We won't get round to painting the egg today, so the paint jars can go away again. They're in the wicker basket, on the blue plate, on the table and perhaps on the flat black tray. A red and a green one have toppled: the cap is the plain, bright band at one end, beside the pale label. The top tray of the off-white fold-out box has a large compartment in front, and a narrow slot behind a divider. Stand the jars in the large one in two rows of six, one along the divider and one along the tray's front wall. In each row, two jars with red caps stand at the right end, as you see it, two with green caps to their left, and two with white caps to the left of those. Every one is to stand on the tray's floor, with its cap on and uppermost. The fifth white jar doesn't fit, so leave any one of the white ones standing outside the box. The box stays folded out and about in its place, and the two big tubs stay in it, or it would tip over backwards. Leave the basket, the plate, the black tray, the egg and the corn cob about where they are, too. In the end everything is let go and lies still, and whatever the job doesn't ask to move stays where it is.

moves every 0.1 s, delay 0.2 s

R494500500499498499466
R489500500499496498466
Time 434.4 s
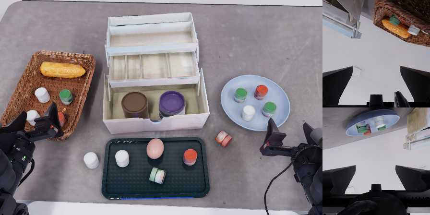C557 R569645332493518598403474498088 L428639338511511599410544505088

R482506501497490494479
R477510502495484490500
R471514502493476487500
R470513502493471485500
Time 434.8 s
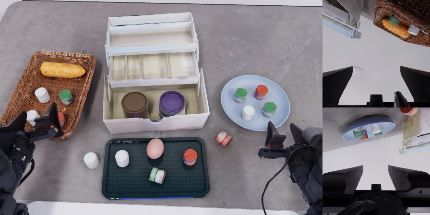C557 R563650332484526595403480489055 L428639338511511599410544505088

R470512502494469485500
R470513502494468485500
R472514503495470485500
R473514504495471485500
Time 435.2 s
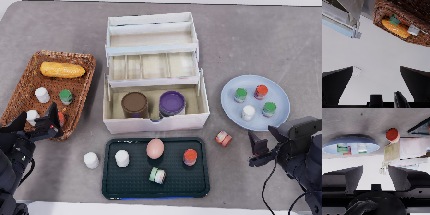C557 R553658333458546578410491457055 L428639338511511599410544505088

R476514503496476488500
R478515502497480491500
R483512501498487494500
R487507503500492497500
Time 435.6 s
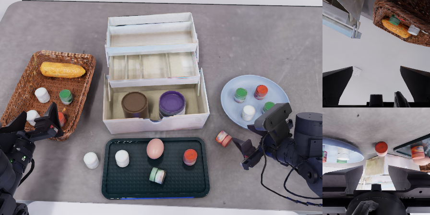C557 R545665334445560558427498432055 L428639338511511599410544505088

R493501504501496499500
R498498504
R499497503
R499498502
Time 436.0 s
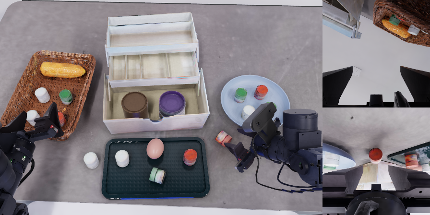C557 R542668334443562553431499427055 L428639338511511599410544505088

R498497502
R498497502
R499498501
hold
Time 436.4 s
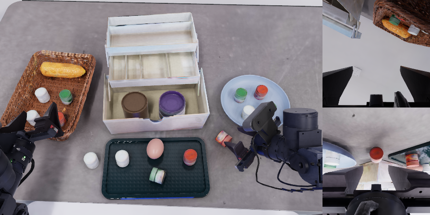C557 R542667335443562554431500427055 L428639338511511599410544505088

hold
R497505502 L501503503498501501466
R495510503 L502507506495501502466
R494517504 L503510510488504506480
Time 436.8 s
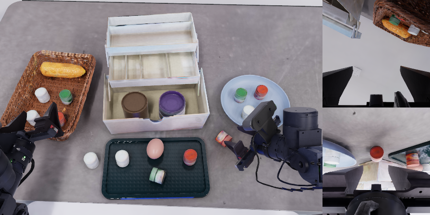C557 R541668335442562553432500427055 L428640338511513599410544505075

R496523504502500500500 L503511513483506510500
R499519504 L504513515477508513500
R500511504 L503515515473509515500
R500504503502501500465 L502517514470510516500
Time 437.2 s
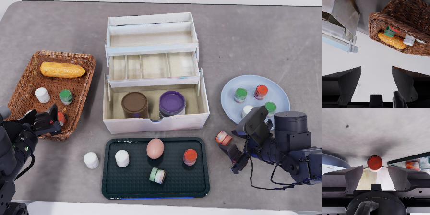C557 R539676336442562552433499426055 L429646343515537592406535501055

R501502500501501500465 L502520512469511516500
R501502499500501500478 L501520511470510516500
R501502499499501500488 L501520510470510516500
R501502499499501500488 L499519509475508514500
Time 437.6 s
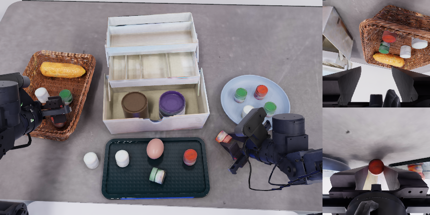C557 R539676337441561553433500426032 L430652349514571569401516503055

R501502499499501500488 L499518508479506511500
R501496499 L498514506487504507500
R501490499 L498510506493502505500
R499476503502495495490 L498506504497501503500
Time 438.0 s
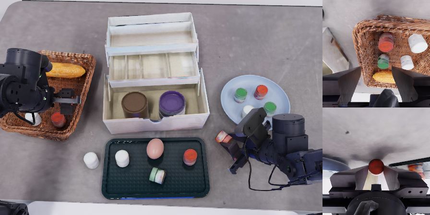C557 R539676337442561553433500426032 L431658353508588546401504509055

R498464507505490491490 L498503502
R494456512510481482490
R492456513513474475490
R490460516515470471490
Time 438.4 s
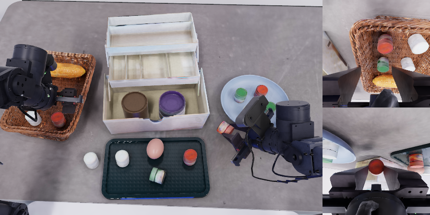C557 R538663340442564551442512420032 L431659353507589544401502510055

R489466517515469470490
R488472519515468469490
R488473520515468469490
R488476522516468469490
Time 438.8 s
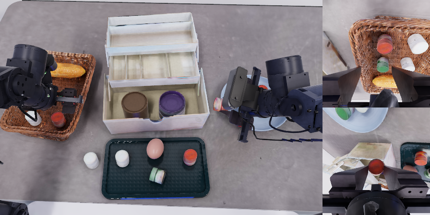C557 R533647349450575543486543411032 L431659354506590544401502510055

R487478523516468469490
R487481524515468469490
R486482526515469469490
R486485527515469469490
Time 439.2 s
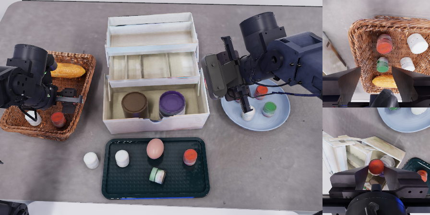C557 R528637360464584542540554426032 L431659354506590544401501510055

R485486529516469468490
R484487532516469468490
R483488535516469468490
R483492538516471469490
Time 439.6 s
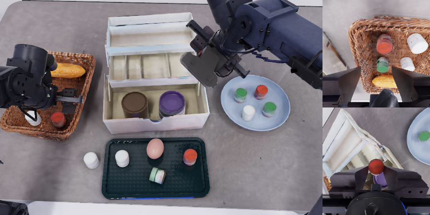C557 R521631373481585548582541460032 L431659354506590544401501510055

R482496541515471470490
R483500539512476475490
R485503536510481480490
R490504525506489487490
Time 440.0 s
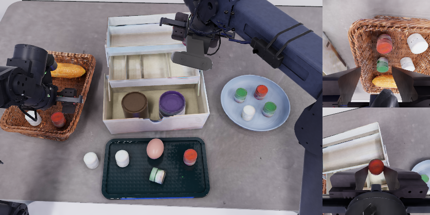C557 R513629389491581558599513498032 L431659354506590544401501510055

R494504517503494493490
R497502508501497497490
R500502502
R502502500
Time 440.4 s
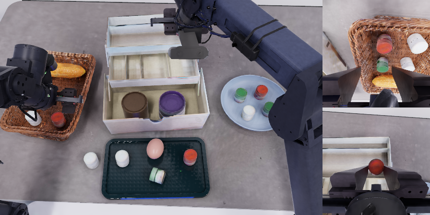C557 R510630396493578562600502509032 L431659354506590544401501510055

R502502501
R501502501
R501502500
R501502500
R501502500
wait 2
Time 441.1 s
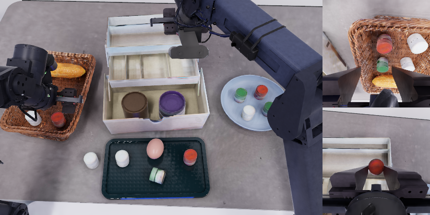C557 R510630396493578562600501509032 L431659354506590544401501510055

hold
hold
R501502503499501499490
R502504507
R502509511
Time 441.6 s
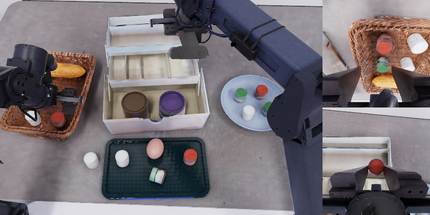C557 R510630397494578562600501509032 L431659354506590544401501510055

R500510515
R498513515
R497516513
R497515511
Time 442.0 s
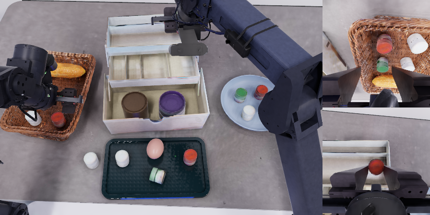C557 R511634402496579561600500507032 L431659354506590544401501510055

R498513508
R499509506 L497502498
R501509504 L494505495
R501506503 L491514492
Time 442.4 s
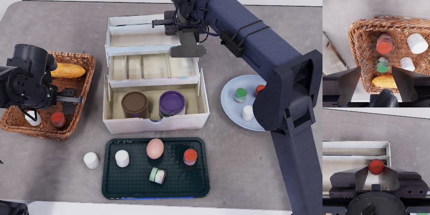C557 R512639405496579561600499507032 L430659353506590544401501510055

R500504501 L490521491500500500500
R498500501501500501514 L493524494
R498499500500500501506 L497522498
R497499499 L499515501
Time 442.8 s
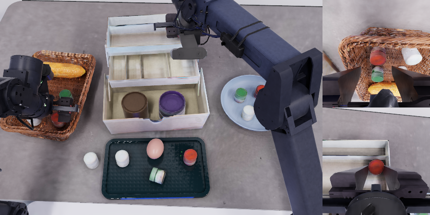C557 R512641406496579561600499507035 L426667350504590543400500509055

R498500499 L500509502
R498499497 L501504503501500499464
R499495496 L502502501500500499464
R499487492 L502501500500500499478
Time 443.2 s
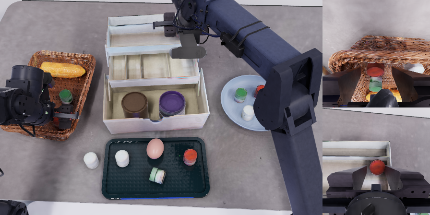C557 R512641406495579561600500508038 L426671350504590543400500510042

R500480490 L501500500500500499487
R508478485500508507500 L501501500500500499487
R518480483499516514500 L501501500500500499487
R523491483498526522500 L501495501
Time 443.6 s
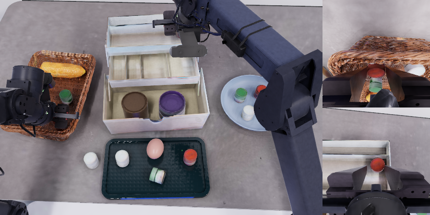C557 R512636402495579561600502506038 L426671350504590543400500510033

R524499483498533528500 L501489500
R520505484497536531516 L506475505
R516505486498536533516 L511466511
R514507489498537534510 L525459519501501500490
